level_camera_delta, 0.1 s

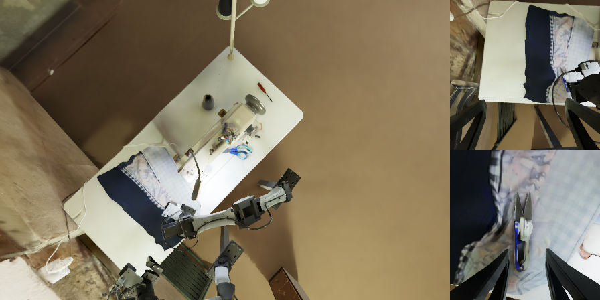R -203 1268 -177, -28 94 20, 48 -4 88, 45. L -316 1012 -358, -41 84 36, 65 -1 76, 98. Camera 1324, 0 100 10, 100 0 0

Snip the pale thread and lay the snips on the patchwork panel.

R505469496499501503501 L500500500
